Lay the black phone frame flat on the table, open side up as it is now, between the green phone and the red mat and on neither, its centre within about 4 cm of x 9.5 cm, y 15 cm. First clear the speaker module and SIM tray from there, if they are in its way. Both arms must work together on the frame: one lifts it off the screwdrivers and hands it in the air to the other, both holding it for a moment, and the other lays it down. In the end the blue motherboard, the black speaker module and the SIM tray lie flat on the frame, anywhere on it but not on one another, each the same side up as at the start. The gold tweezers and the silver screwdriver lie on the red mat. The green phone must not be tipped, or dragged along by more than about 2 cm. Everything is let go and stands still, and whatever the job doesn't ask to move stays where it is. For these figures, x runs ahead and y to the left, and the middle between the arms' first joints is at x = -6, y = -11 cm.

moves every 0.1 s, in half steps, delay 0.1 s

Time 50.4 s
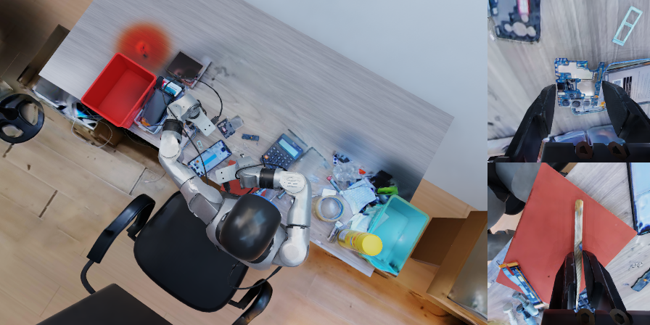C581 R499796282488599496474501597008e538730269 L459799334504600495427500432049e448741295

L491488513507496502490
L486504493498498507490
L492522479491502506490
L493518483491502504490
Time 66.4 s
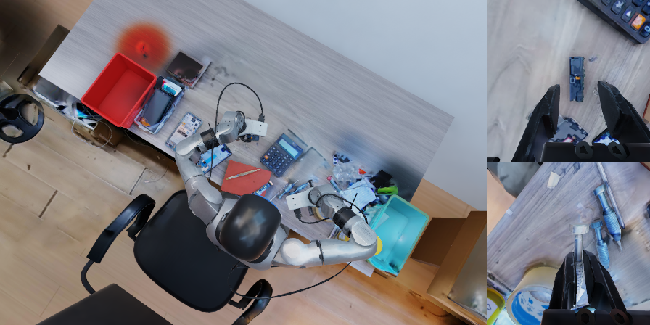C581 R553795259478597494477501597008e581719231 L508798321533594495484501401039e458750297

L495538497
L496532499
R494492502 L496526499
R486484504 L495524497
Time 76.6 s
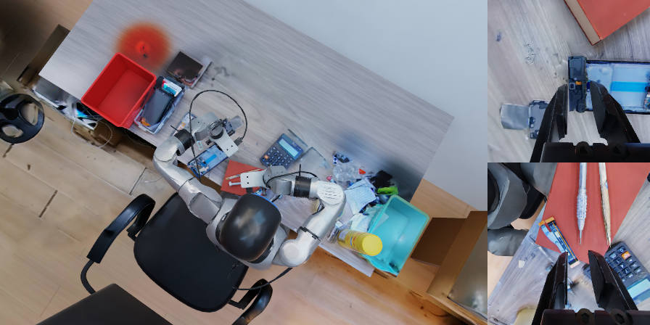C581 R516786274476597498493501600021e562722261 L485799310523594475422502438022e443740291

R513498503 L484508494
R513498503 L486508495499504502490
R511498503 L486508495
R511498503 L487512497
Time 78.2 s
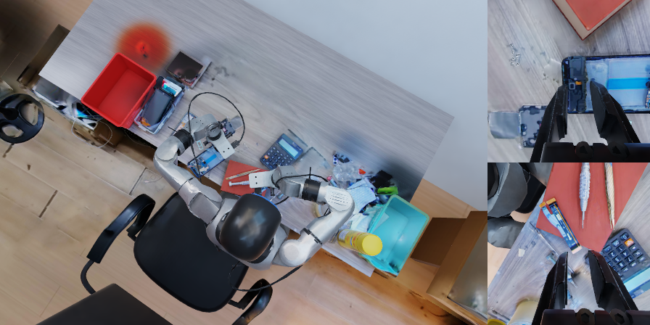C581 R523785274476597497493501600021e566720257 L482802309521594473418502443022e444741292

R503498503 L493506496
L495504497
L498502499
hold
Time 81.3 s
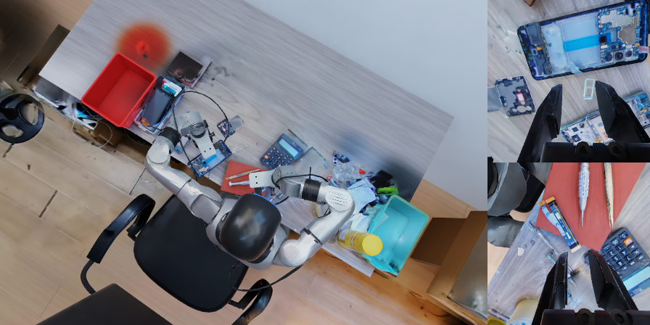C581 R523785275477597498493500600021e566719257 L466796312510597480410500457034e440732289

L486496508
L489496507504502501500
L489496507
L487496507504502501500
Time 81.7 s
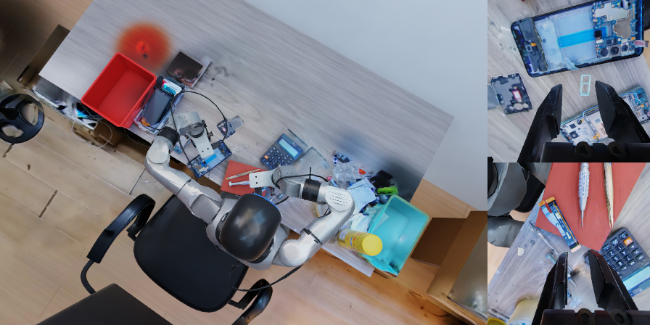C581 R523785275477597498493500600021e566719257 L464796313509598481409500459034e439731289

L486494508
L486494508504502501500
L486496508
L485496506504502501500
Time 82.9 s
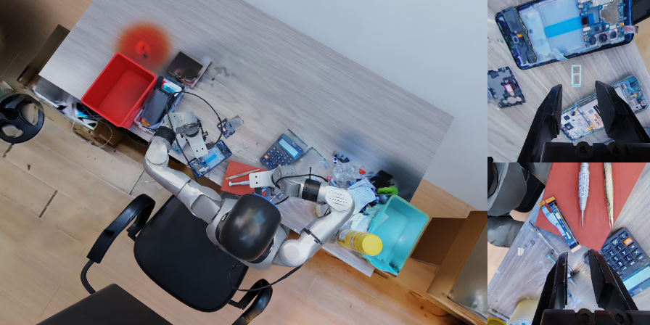C581 R523785275477597498493500600021e566719257 L460795314507598484407500462034e439730288

L497498505
L497498503
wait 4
L501512502
L501524502
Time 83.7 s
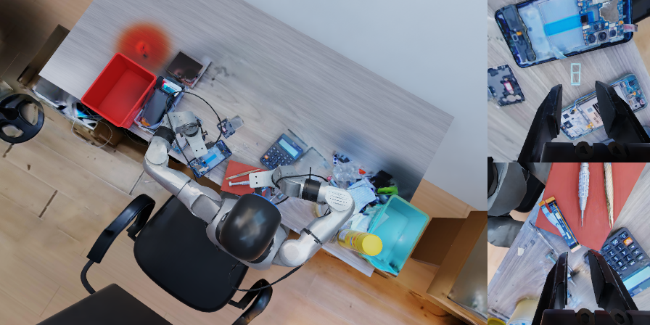C581 R523785275477597498493500600021e566719257 L460795315508598484408501462034e439730288

L499528502
L499528502
L498530501
L498530499
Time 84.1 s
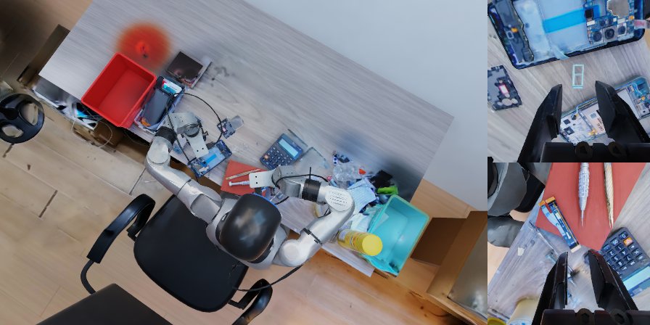C581 R523785275477597498493500600021e566719257 L460799315508598485408501461034e439733289

L498528499
L498522499
L498520499
L498520499
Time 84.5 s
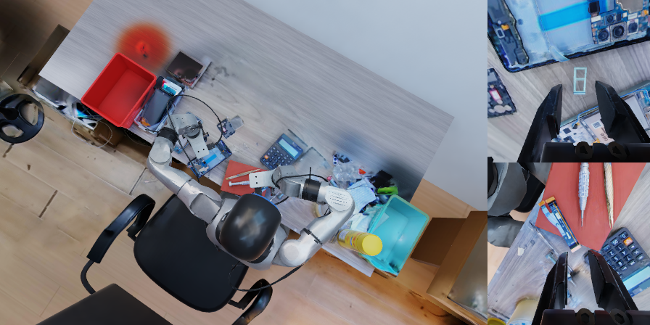C581 R523785275477597498493500600021e566719257 L460803315508599485408501461034e440736289

L499514498
L499508498
L499506496
L499506496
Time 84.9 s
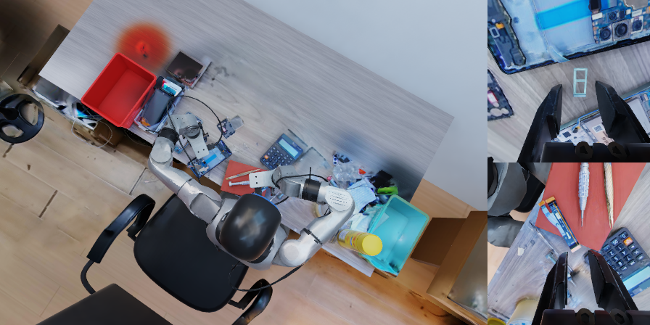C581 R523785275477597498493500600021e566719257 L460805315508598485408502462034e441737289

L499506496
L499506496498500501474
L499506496498500501474
L503506495498500501486
L505502495498500501495
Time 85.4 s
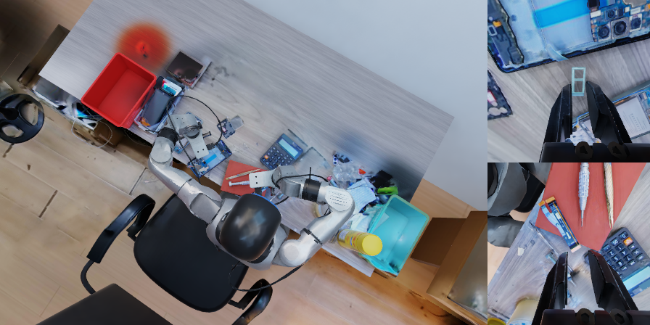C581 R523785275477597498493500600021e566719257 L459805316507599485408501462014e440737289

L501500496498500501495
L503500495498500499495
L501494496
L501488496
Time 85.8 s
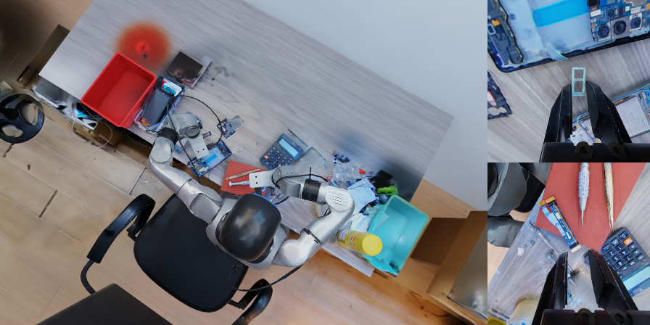C581 R523785275477597498493500600021e566719257 L459805316507599485408500461014e440736289

L503476495
L503466497
L504468499
L506472500
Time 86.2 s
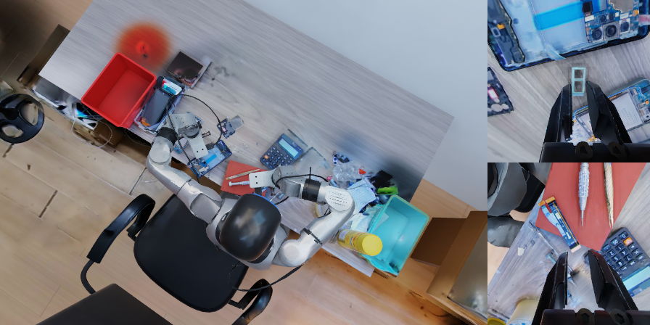C581 R523785275477597498493500600021e566719257 L459802315506599484408499461014e440734289

L507474502
L507480502
L507486502
L507490504
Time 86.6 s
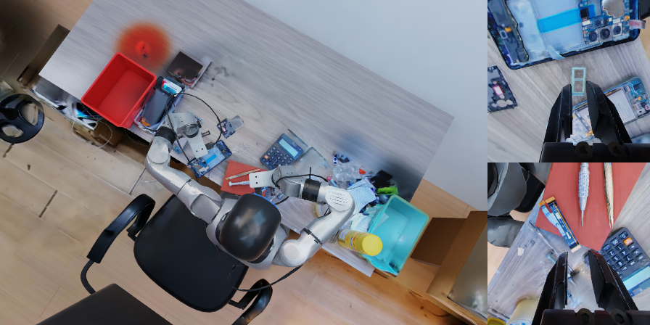C581 R523785275477597498493500600021e566719257 L459799315506598484408499461013e439733289

L505492505
L503492505
L505492503
L505494503
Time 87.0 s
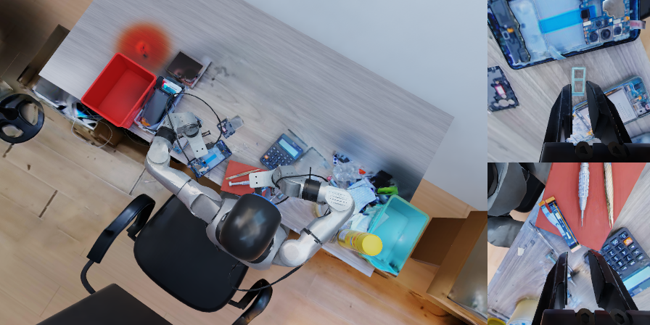C581 R523785275477597498493500600021e566719257 L459798315507598484408500462013e439732289

L502496501
hold
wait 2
L509500494500506500490
L519500485500512500490
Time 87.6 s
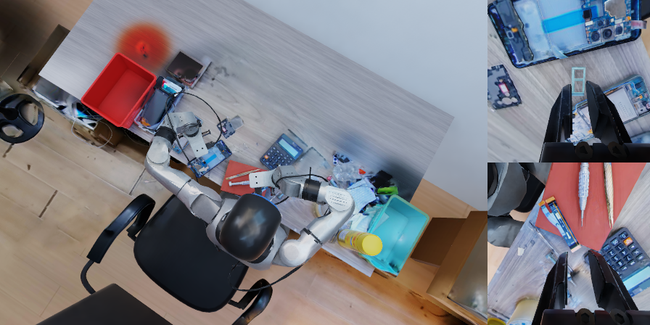C581 R523785275477597498493500600021e566719257 L460798315507598484408501462014e439732289

L513502488501510502490
L513504486501512504490
L514504484501514502490
L520504480501516502490
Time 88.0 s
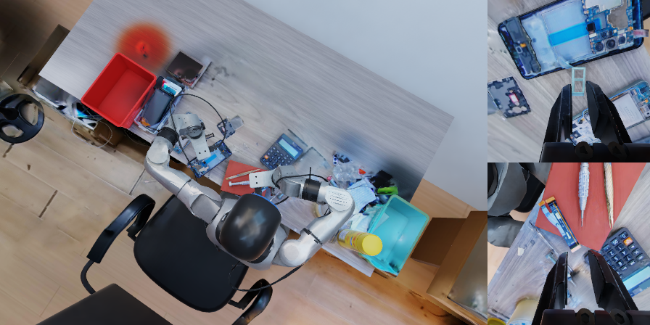C581 R523785275477597498493500600021e566719257 L463798313507598483405501468013e439732288

L518504483501516502490
L516504483501514504490
L513504488501512502490
L513506488502510501490
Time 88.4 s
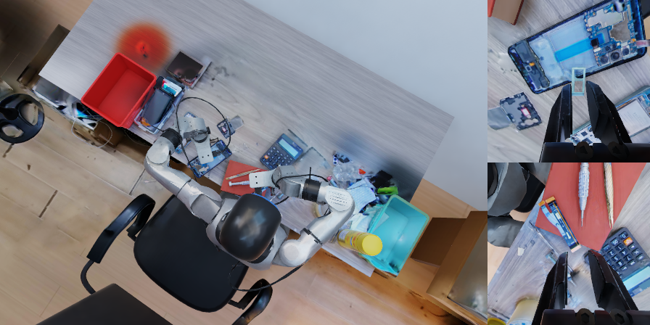C581 R523785275477597498493500600021e566719257 L467798309506598482403501476013e439731288

L512506491502510501490
L512508491502510501490
L510508491501510502490
L512508491501510502490
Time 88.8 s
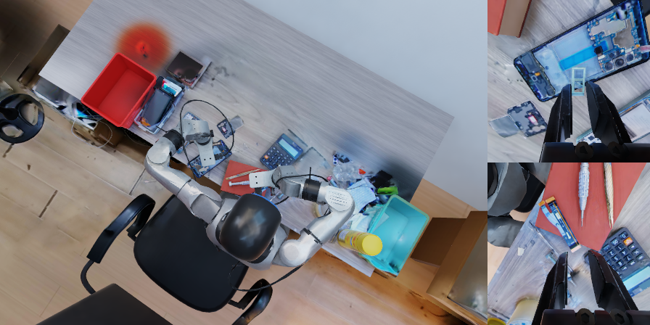C581 R523785275477597498493500600021e566719257 L469798307505598483402501481013e439732289

L510506491501508502490
L508506492501508502490
L509506494500506500490
L507508494502506499490
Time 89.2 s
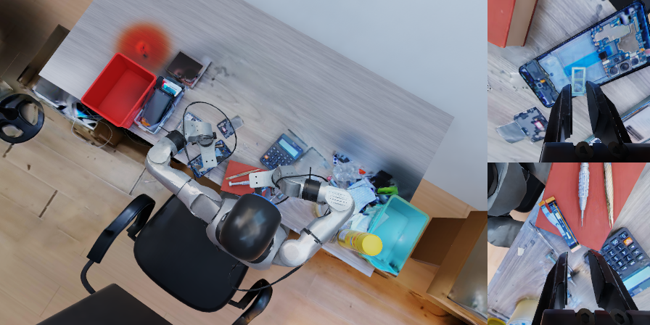C581 R523785275477597498493500600021e566719257 L471799306504598482401501485013e440733289

L506508492502508501490
L505506495501506502490
L503508495
L501512496
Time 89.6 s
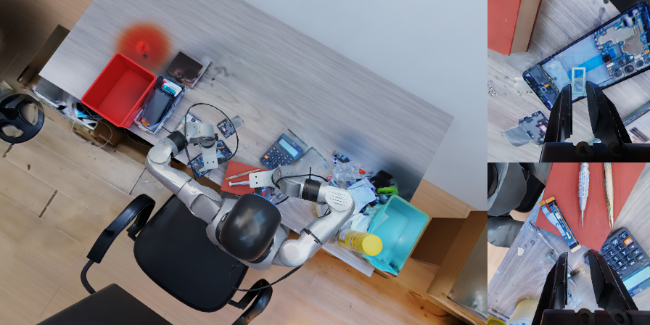C581 R523785275477597498493500600021e566719257 L472799305504598483401502487013e440734289

L499514496501504502490
L501516496
L501516496
L501516496501504502490
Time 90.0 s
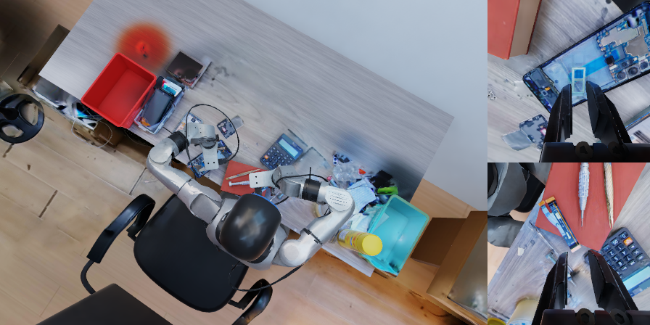C581 R523785275477597498493500600021e566719257 L473801305504598483401502489013e440735289

L499512496
L499508496
L497506497
L497506497
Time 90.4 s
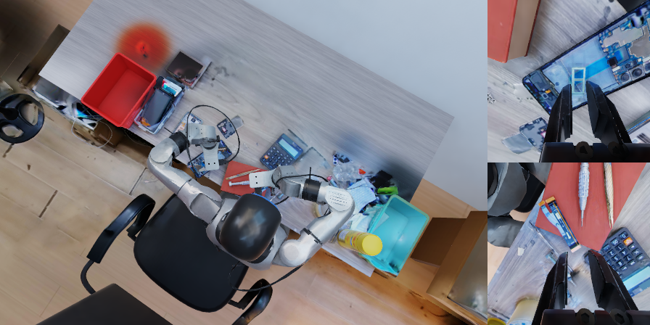C581 R523785275477597498493500600021e566719257 L473802305503598483401501489013e440736289

L499506496
L499504496
L499504496
hold
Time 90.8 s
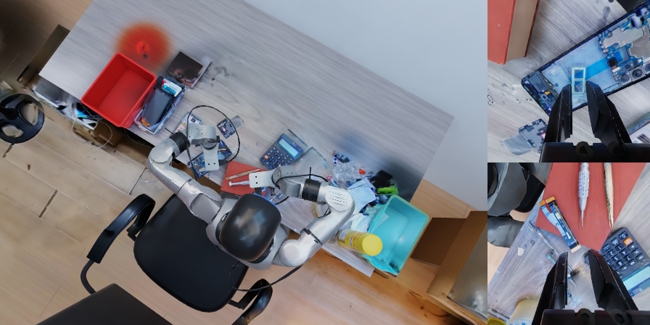C581 R523785275477597498493500600021e566719257 L473802304503598483401501490013e440736289

hold
hold
hold
L500500500500500500514
L500500500500500500514
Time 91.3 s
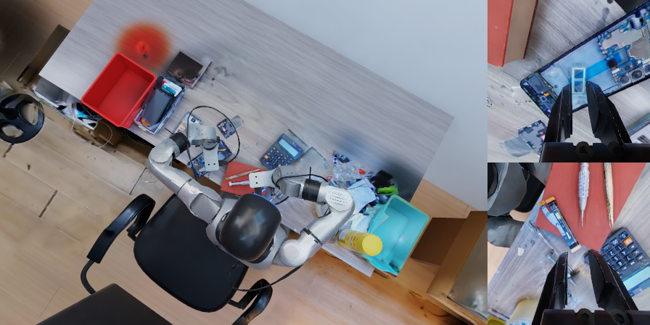C581 R523785275477597498493500600021e566719257 L473803304502598483400501490015e440736289

L500500500500500500510
hold
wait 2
L500488500
L500476500
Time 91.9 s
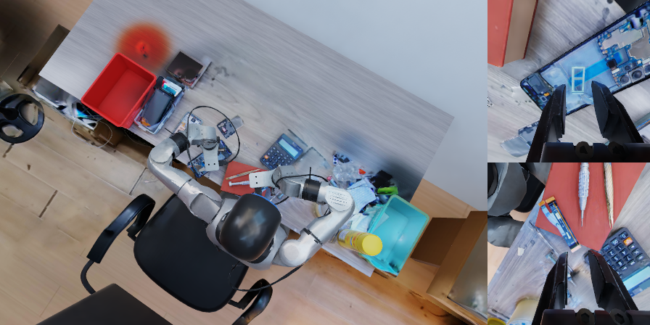C581 R523785275477597498493500600021e566719257 L473803304502599483400501490026e440736289

L501468502
L507462502
L507462502
L506462500
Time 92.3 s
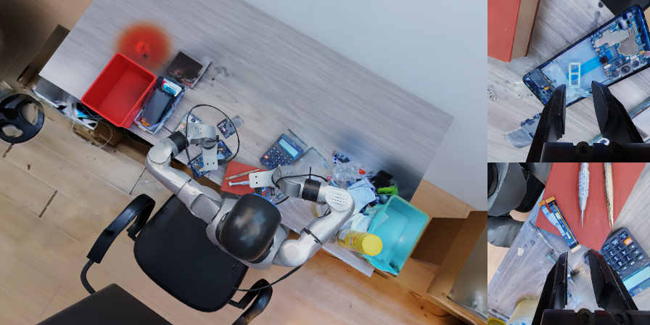C581 R523785275477597498493500600021e566719257 L472797304501599483400499491026e440732289

L506470500
L506470500
L506468500
L504474501
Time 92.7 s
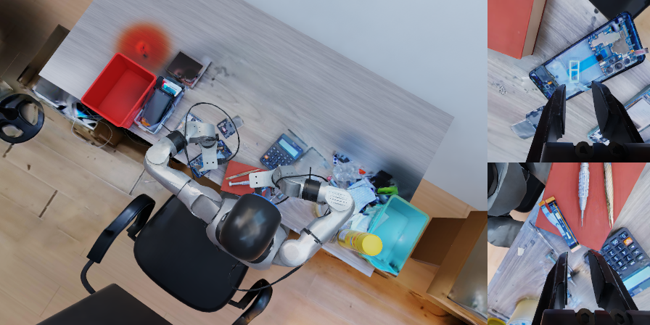C581 R523785275477597498493500600021e566719257 L472793304501599483400500491026e439729288

L504486501
L504494501
L505494503
L505494503
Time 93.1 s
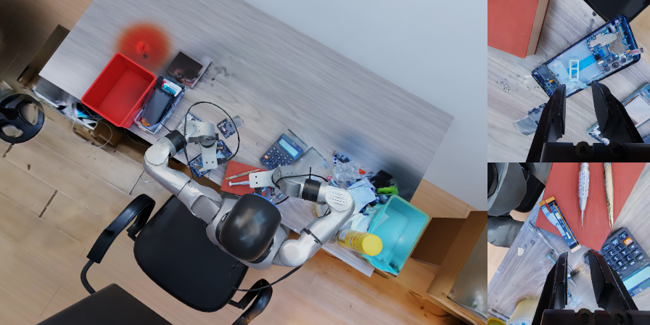C581 R523785275477597498493500600021e566719257 L472791304501599483400500491026e439728288

L505494503
L502496501
hold
hold
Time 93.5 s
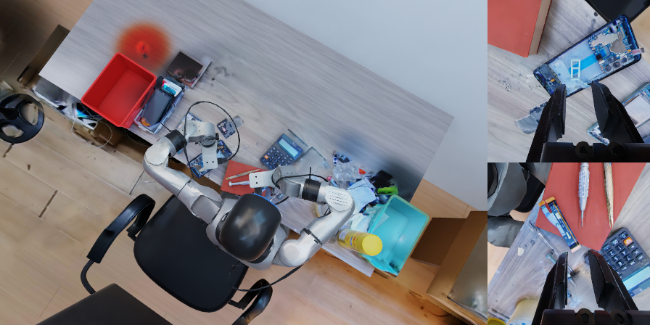C581 R523785275477597498493500600021e566719257 L473791304502599483400500490026e439728288

hold
hold
hold
hold
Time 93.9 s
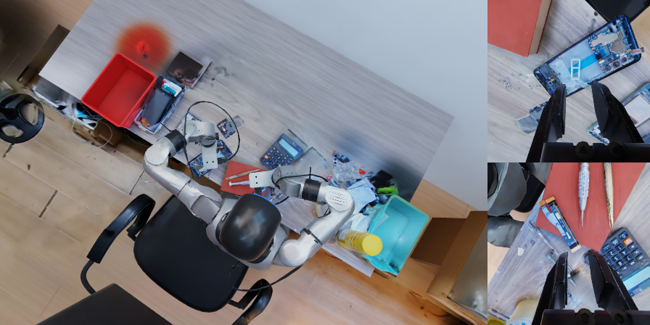C581 R523785275477597498493500600021e566719257 L473791304502599483400501490026e439728288

hold
hold
hold
hold
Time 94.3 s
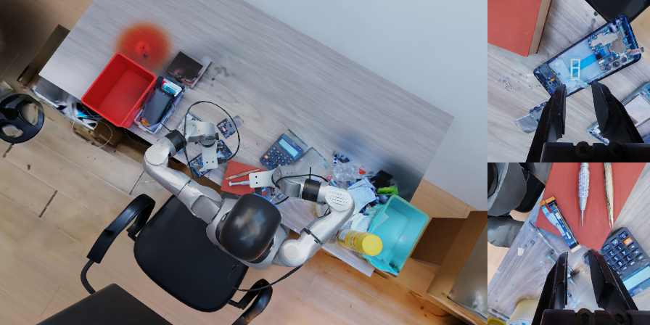C581 R523785275477597498493500600021e566719257 L473791304502599483400500490026e439728288

hold
hold
hold
hold
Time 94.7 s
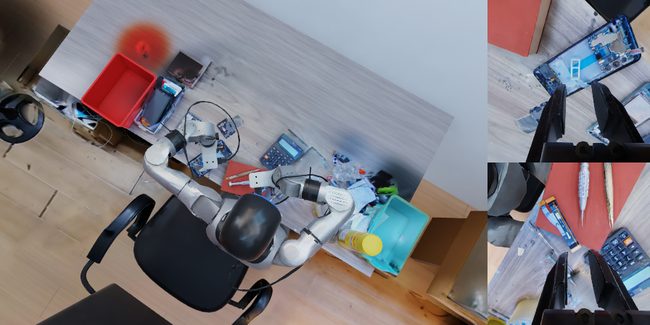C581 R523785275477597498493500600021e566719257 L473791304502599483400500490026e439728288

done
